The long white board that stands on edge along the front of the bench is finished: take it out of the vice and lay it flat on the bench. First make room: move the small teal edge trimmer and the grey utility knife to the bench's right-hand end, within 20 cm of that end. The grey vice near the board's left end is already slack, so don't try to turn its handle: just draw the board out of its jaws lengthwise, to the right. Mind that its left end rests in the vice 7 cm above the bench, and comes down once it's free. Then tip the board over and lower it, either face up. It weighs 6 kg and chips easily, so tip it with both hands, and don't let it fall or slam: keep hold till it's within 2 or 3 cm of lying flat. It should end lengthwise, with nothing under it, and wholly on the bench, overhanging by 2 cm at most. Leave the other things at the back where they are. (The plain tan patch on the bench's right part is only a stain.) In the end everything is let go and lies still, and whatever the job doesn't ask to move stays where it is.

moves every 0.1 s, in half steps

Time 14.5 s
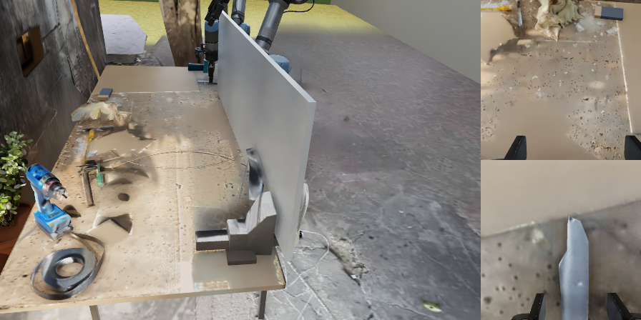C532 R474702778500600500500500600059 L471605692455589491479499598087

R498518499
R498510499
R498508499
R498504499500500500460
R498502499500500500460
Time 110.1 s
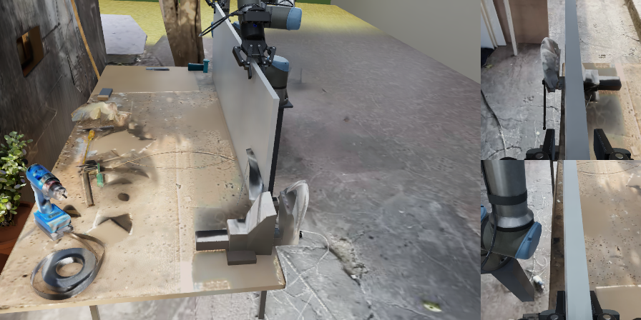C532 R479608781511575435401500484020 L521605533512570430401500483039

R500502500500500500479
R500502500500500500483
R500502500500500500483
R500502500500500500483
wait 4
L499500504
L497500508
R500500500 L496500517
R500498500 L495498521
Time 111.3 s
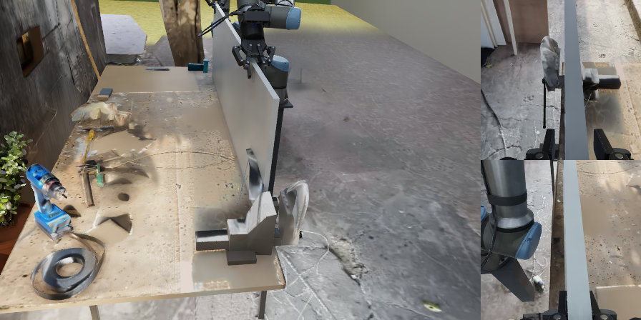C532 R479608781511575435401500484018 L520605535512570430401500483039

R500496500 L495498528
R500494500 L494498530
R499492502 L497498522
R500490500502500501490 L497498522
R498488499 L496498524
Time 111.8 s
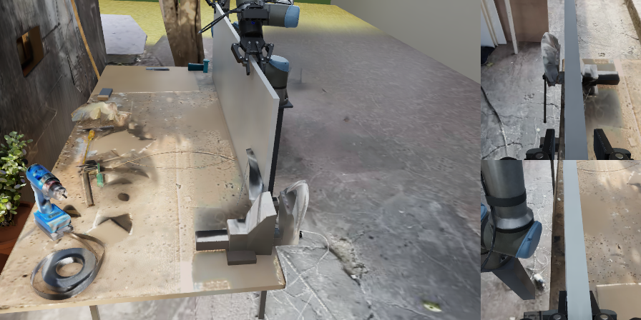C532 R479608781511576436401500484018 L519604540512570430401500483039

R498486499 L496498524
R499484497 L494498523
R499480497 L495498525
R501480496 L494498523
R499478494 L497498522
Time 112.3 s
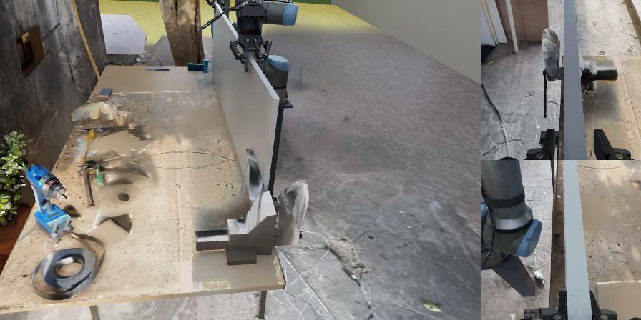C532 R479607781510577437401500484018 L518604546512570430401500483039

R500476493 L496498524502502501500
R500478493 L497498522
R500478493 L495498521
R500478493 L497500525
R500478493 L498498521
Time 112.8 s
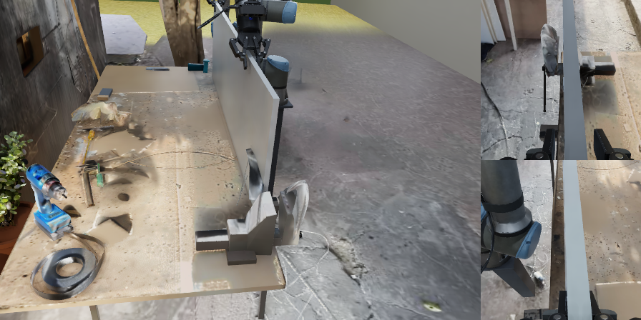C532 R479606781510577437401500484018 L517603551511571430401500484039

R502478494 L497498522
R503480495 L496498524
R503480495 L497500522
R505482496 L498498521
R508482496 L497500525
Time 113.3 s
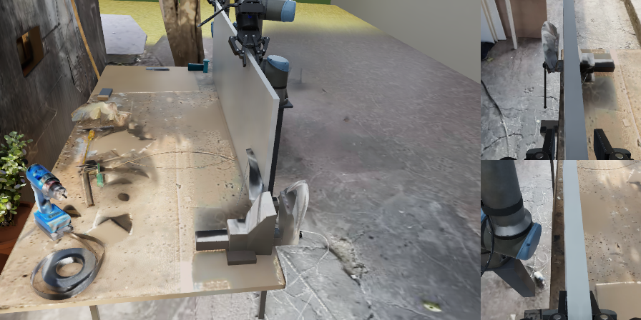C532 R480605781510577437401500484018 L517603556511571430401500484039

R508482496 L497500525
R508484498497500501490 L499500523
R508484498 L497500525
R508484498 L497498522
R507482497 L497498522
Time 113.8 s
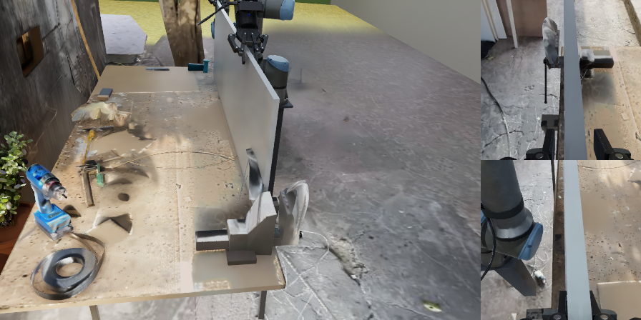C532 R481605781510578438401500484018 L516603562511571430401500484039

R508482498 L497500525
R508484498 L497502525
R508484498 L497500525498502499500
R508486498 L499500526
R508484498 L499500523
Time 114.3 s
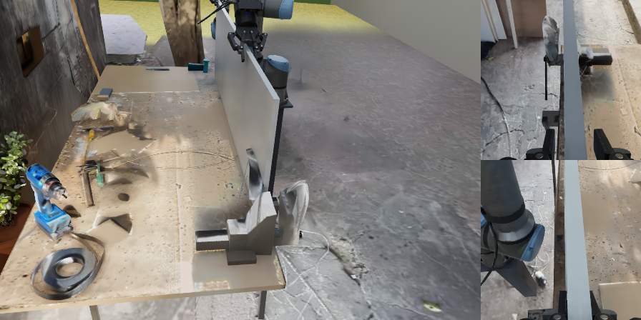C532 R483605781510578438401500484018 L516603568511570429401500485039

R507486500496502499490 L499500523
R506486499 L497498525
R506486499 L499500523
R504484498 L499500523
R504484498 L496502527
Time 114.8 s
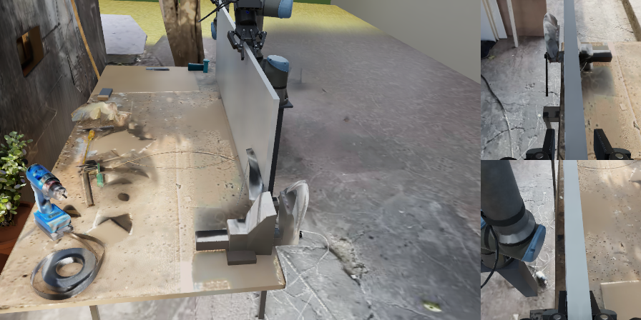C532 R484605781510578438401501485018 L515603573511570429401500485039

R504484498 L497500525
R504486498 L496500524
R501488498 L497502525
R501488498 L496502524
R501488498 L497502525
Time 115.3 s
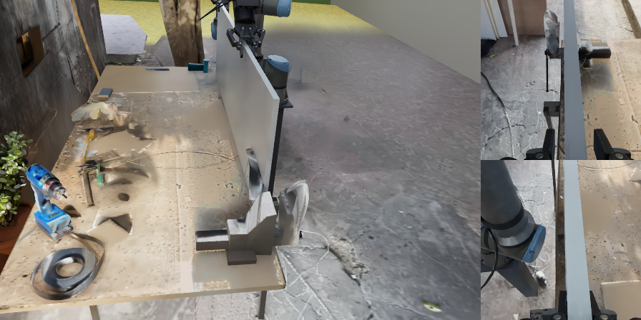C532 R484605781510578438401500485018 L514603578511570429401500485039

R500490500 L496502527
R500492500 L496502527
R500492500 L496504524498500499500
R500490500 L495502521
R500490500 L497504522
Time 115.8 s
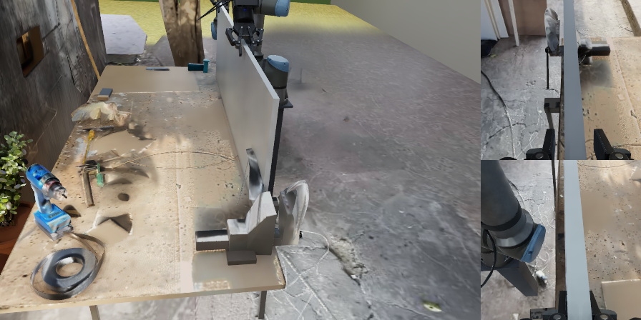C532 R484607782510578438401500485018 L514603584511569429401501485039

R499490497 L499502516
R499490497493500500490 L499504516
R499488497493500500490 L497502515
R501490498 L496502517
R501490498 L497502515
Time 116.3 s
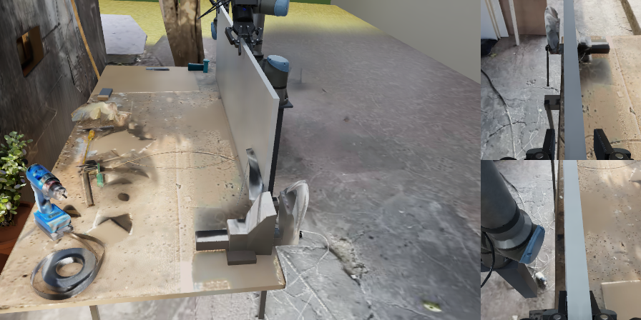C532 R484608782509577437401500485018 L513603588511569429401501485039

R501490498 L498502513
R501490498 L499502512499500502500
R501492498 L498502511
R501492498 L499502509
R501492498 L499502509
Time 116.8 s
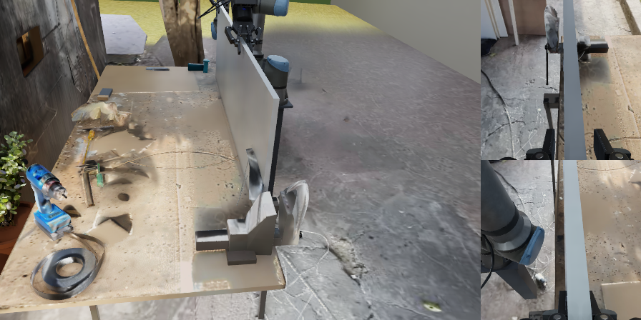C532 R484608782509576436401500485018 L513603590511569428401500485039

R501494498 L500502507
R501494498 L498500506
R501494498 L498502506
R501494498 L498502506
R501496498 L498502506
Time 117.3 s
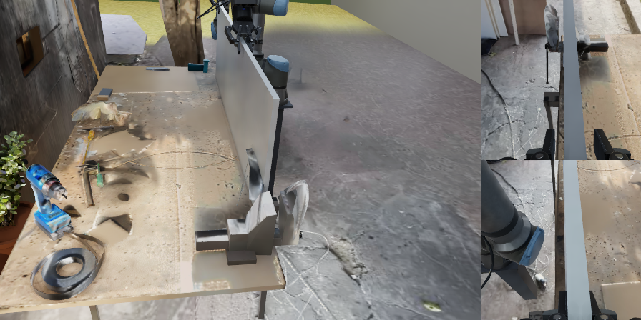C532 R484608782509576436401500485018 L512603592511569428401500485039

R501496498 L499500504
R501496498498500499540 L501502506
R501496498498500499540 L501502506
R501496498498500499540 L498502506
R497502501502500501530 L498502506
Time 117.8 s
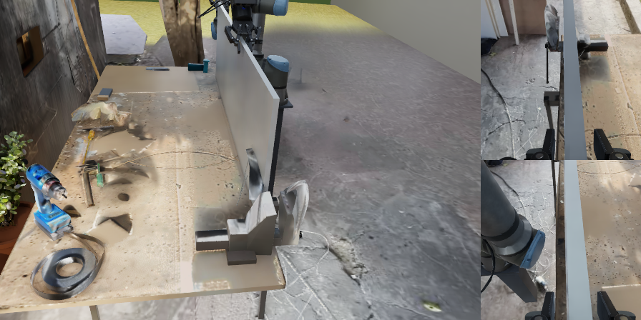C532 R484607782510575435401500485049 L512603593511569428401500485039

R497504501502500501517 L498502506
R497504501 L501502506
R500504500 L499500504
R500504500
R500504500
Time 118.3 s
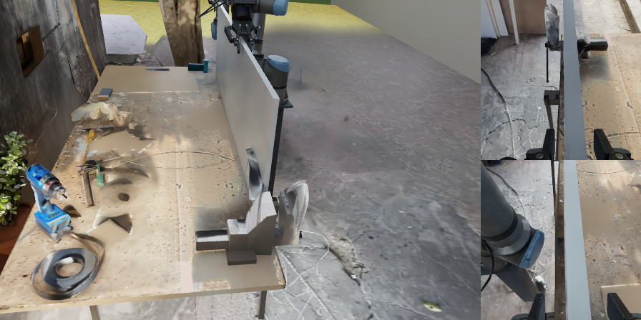C532 R484607782510576435401500485059 L512603594511569428401500485039

hold
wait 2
R509502501 L501508498
R517502504 L501514498498500499500
R525500505 L501514498
R524498507 L502508501
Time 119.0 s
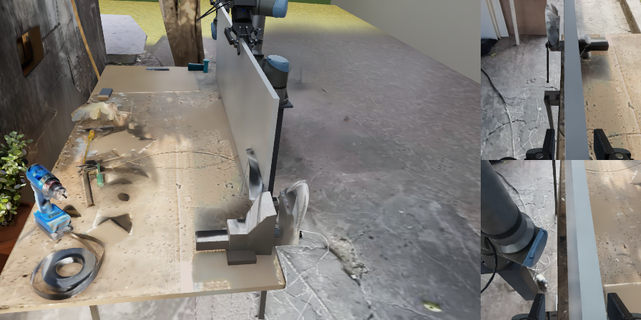C532 R487608782510576436401500485059 L512605594511568428401500485039

R517498504 L500502500500500500461
R506498502 L500502500500500500461
L500500500500500500462
L500500500500500500479
L498500499500502500482
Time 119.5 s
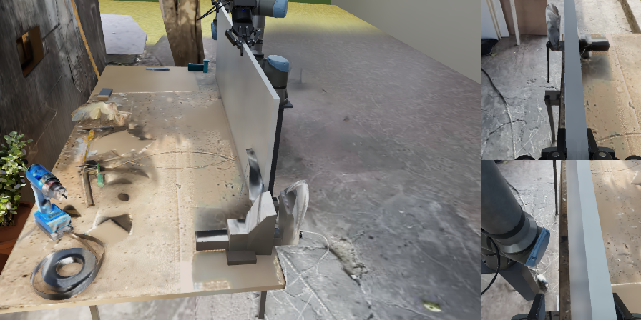C532 R488608783509576435401500485059 L512605594511568428401500485018

L498500499500502500482
L498500499500502500482
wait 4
R497498501 L494500498
R493498500499500497500 L489500498501500498490
R487498498499500494500 L481500496501500496490
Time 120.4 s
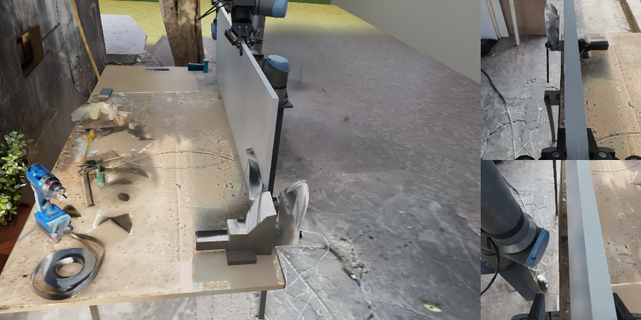C532 R487607783510576435401501486059 L512605594512568428401501485018

R481498496500500493500 L476500496502500494490
R476498496501500491500 L469500496500500493490
R475498495502500489500 L467502495501500491490
R481498496501500491500 L472502495500500493490
R481498496500498493500 L472502495502502494490
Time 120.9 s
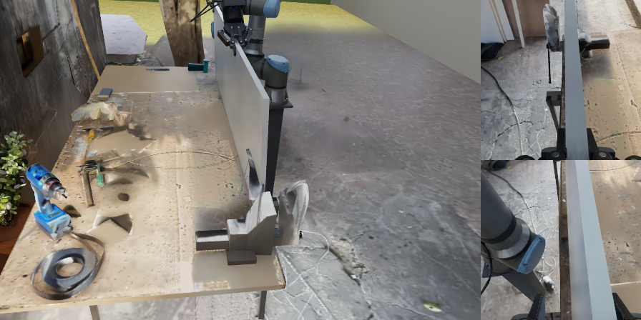C532 R482607782514575436401507486059 L506605593516568428401508485018

R479500495500498493500 L469502496502502494490
R479500495502498494500 L471502497502502494490
R481500496503500492500 L472502495500500493490
R479500495501500491500 L469504496500500493490
R479500495501500491500 L471502497502502494490
